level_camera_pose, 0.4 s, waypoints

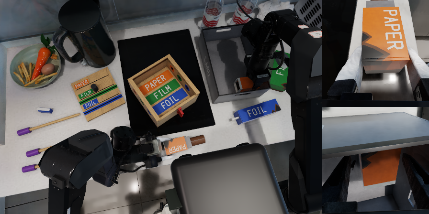R 329 686 314, 10 97 -23, 12 -24 -96, 57. L 29 720 74, 89 42 19, 21 1 -98, 46. Camera 743, 0 96 29, 100 0 0
R582672329510597477512476404057 L507680269589542519521501402046

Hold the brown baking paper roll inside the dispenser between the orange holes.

R578656324506599490514490402057 L507680268589542517519499402000
